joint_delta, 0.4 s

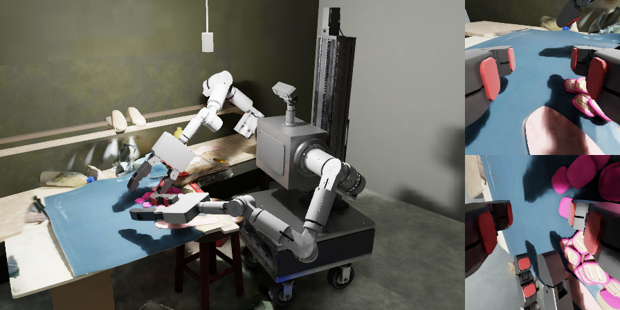R joints 39 94 128 82 94 -33 -9, 736 -130 69, 68 9 -73, -72 -9 -68, 106. L joints -125 -71 145 -102 -27 30 -16, 754 -5 67, 60 -77 -23, -79 -61 0, 106. Torso joints 44. Base. Camera 1000 1547 855, -36 -87 -34, -92 38 0

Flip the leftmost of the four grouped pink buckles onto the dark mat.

R492494504494498504483500 B500500500
